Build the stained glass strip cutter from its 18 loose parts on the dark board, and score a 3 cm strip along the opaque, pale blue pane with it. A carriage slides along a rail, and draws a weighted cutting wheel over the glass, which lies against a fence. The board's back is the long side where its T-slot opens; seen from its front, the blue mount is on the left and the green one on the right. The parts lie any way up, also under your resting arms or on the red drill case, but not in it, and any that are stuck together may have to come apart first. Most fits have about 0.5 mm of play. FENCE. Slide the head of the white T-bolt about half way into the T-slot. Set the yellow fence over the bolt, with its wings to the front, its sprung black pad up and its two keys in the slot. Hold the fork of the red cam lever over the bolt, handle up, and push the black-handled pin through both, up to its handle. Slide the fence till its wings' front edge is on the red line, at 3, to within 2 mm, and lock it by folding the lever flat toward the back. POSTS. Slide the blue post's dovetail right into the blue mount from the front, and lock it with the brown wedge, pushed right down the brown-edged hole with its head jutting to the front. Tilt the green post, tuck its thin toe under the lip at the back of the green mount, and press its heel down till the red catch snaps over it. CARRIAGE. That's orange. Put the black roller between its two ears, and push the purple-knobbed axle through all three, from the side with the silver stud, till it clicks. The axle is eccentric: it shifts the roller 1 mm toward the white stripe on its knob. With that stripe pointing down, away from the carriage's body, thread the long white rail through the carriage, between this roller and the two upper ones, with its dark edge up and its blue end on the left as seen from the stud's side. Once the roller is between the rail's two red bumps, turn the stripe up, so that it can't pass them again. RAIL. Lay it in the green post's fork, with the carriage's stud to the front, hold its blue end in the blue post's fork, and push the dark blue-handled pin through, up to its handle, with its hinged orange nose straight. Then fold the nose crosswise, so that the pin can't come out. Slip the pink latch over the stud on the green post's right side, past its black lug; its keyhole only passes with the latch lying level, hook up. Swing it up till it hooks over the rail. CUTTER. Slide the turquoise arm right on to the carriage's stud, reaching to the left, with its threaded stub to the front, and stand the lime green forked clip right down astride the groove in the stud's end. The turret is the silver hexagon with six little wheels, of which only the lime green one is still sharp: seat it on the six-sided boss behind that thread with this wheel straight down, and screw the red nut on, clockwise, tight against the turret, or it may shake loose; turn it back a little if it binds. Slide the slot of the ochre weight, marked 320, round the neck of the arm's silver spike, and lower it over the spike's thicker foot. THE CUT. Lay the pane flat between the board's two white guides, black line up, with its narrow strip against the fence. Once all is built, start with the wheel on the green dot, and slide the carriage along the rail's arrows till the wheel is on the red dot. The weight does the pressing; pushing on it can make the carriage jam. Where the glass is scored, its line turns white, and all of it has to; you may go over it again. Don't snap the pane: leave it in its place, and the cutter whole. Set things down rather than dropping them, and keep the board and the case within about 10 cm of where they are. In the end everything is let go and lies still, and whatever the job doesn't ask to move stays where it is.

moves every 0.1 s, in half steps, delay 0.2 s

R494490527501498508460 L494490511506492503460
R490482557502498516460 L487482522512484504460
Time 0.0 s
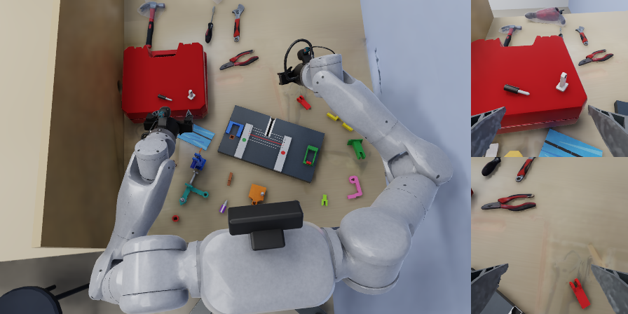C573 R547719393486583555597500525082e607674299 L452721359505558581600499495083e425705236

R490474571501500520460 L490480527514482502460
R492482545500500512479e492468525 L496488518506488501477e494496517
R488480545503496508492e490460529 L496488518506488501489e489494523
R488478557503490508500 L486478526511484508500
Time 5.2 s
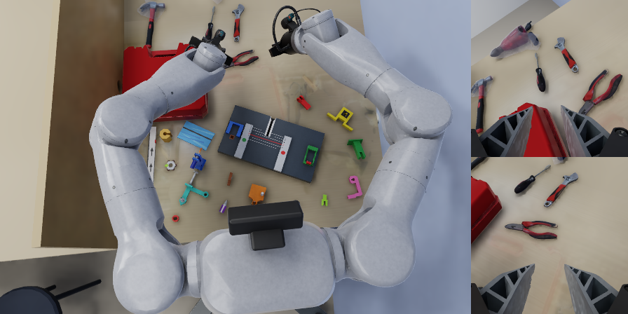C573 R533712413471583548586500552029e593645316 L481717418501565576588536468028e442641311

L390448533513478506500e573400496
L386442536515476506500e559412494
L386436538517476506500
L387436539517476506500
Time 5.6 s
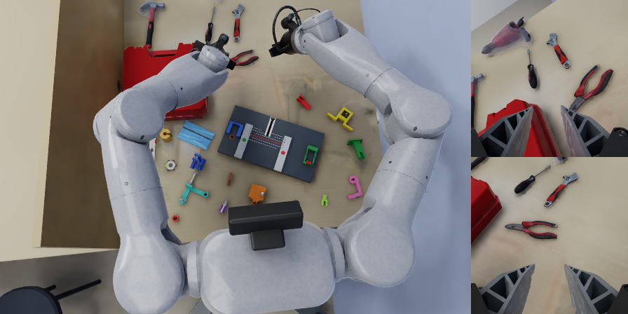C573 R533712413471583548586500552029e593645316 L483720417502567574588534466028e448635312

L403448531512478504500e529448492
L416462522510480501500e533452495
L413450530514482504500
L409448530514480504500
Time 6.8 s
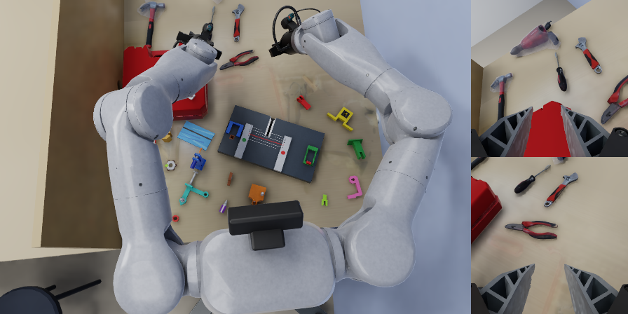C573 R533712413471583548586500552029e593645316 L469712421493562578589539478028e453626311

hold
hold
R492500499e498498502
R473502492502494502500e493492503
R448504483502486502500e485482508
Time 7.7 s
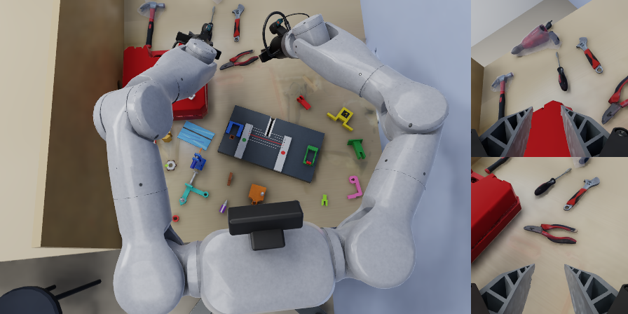C573 R522713409462581545579503561029e590641318 L469712421492562578589539478028e453626311

R448518450500474498500e459444506
R472518454501476496500e459442502
R493512465501478496500e460440498
R512508471501482494500e462442495
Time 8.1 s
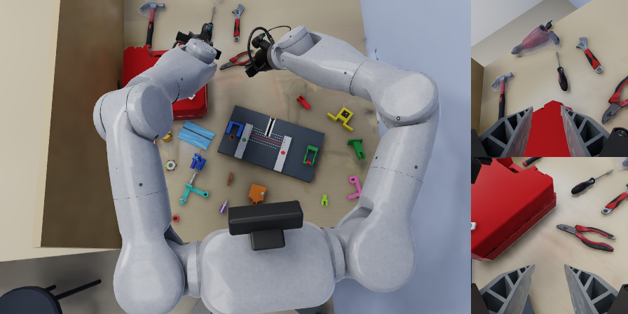C573 R509717398453580536567506574029e582631319 L469712421492562578589539478028e453626311

R527500482503488492500e465444491
R536496487505490493500e469450490
R539492495505492493500e475458488
R533490499503496494500e481470491
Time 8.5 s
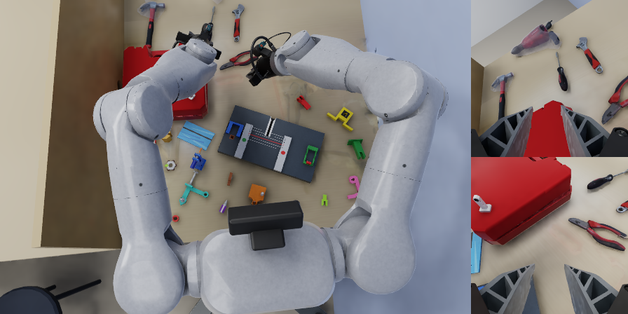C573 R511719393451581531558504581029e575621318 L469712421492562578589539478028e453626311

R520492501e489480494
R508496501e494492497
hold
hold
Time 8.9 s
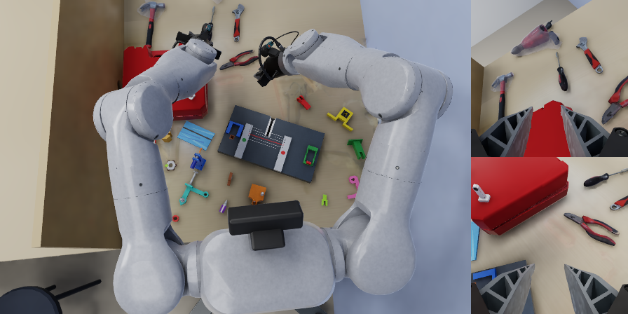C573 R516717392452582532556501583029e572615317 L469712421492562578589539478028e453626311

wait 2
L488502482493514505500
L477506464486528512500
L459502458484530514500
L461500458484530514500
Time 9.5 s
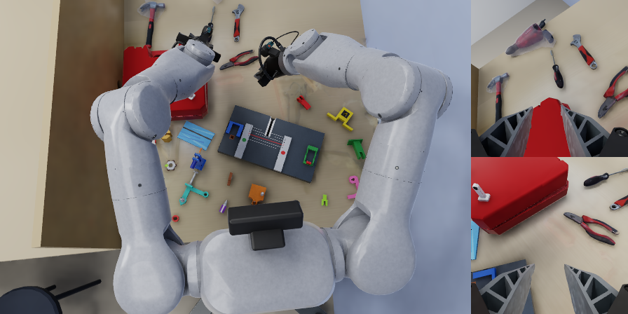C573 R517717392452582531556501583029e572615317 L469714419497564576586540470028e452624310

L461500458484530514500
L465500459484530514500
L463500458484530514500
L465502459484532514500
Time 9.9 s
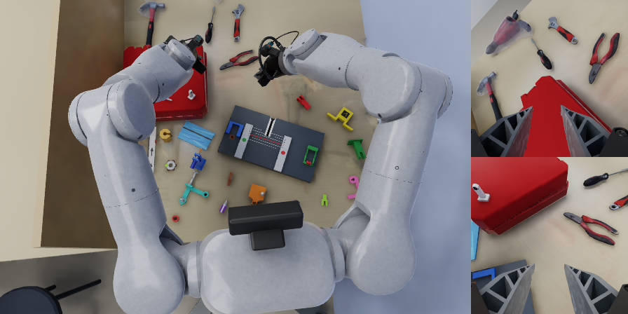C573 R517717392452582532556501583029e572615317 L462715409507574567572543446028e447617307

L463502458484532514500
L463502458484530514500
L463502460484530514500
L465502461484530514500
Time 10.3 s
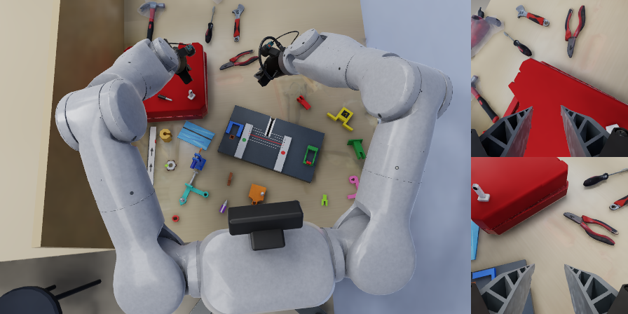C573 R517717392452582532556501583029e572615317 L456717400514583555552541425028e445613304

L465500461486530514500
L465500461486532514500
R473506494 L469500465486528512500
R443512488 L474500472488522510500
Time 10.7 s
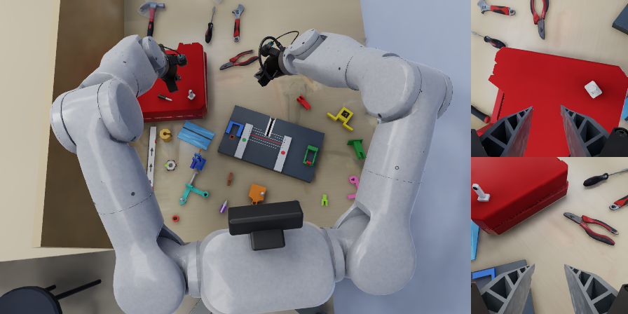C573 R517717392452582532556501583029e571615317 L450718391517590540528535411028e445612303

R426518481 L477500475490520511500
R426520479 L477500475490520511500
R426520479 L477500475488522510500
R426518481 L477500475489522509500
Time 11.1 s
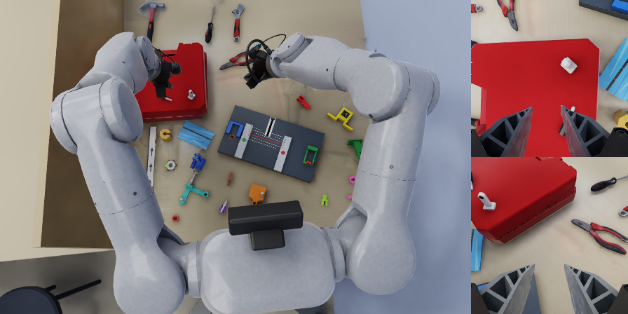C573 R506719391452582532557501582029e567616318 L445719384516594529510528405028e445611303

R426520481 L477502475491520509500
R428520482 L478504473490520511500
R428518482 L478502471488522510500
R428518484 L478502473488522510500
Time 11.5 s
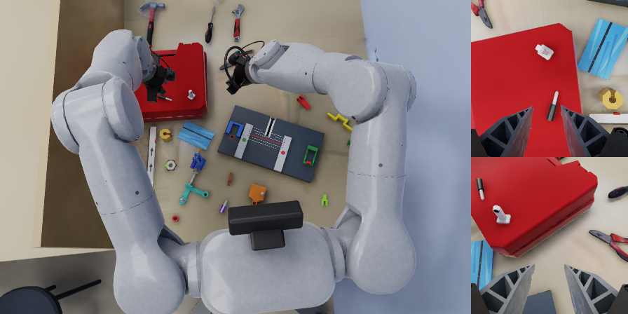C573 R492722388452582532557501582029e559619319 L441720378513597519493520402028e445611303

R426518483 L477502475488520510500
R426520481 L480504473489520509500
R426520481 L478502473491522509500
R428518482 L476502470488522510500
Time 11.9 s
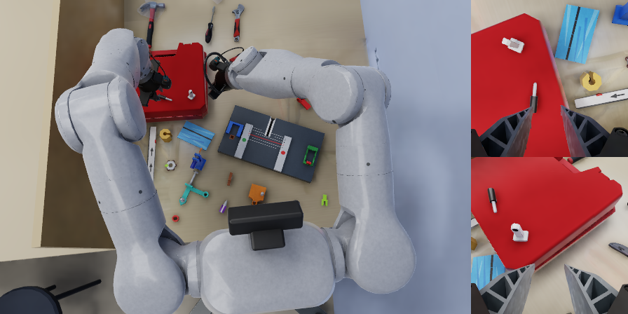C573 R478725385452582532557501582029e550623320 L437720372509599509476511403028e446611304

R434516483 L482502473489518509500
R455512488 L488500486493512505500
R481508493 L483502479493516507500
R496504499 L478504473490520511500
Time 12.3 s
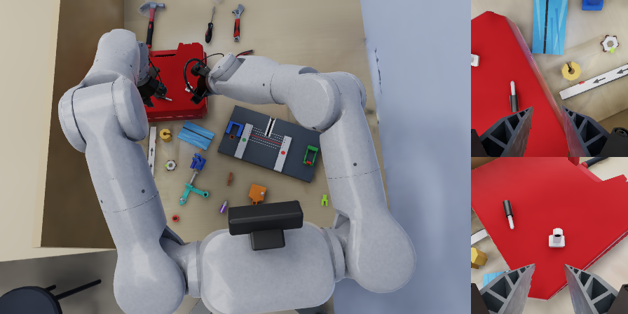C573 R465728382452582532556501583029e543628320 L433721367504600501462502407028e448612304

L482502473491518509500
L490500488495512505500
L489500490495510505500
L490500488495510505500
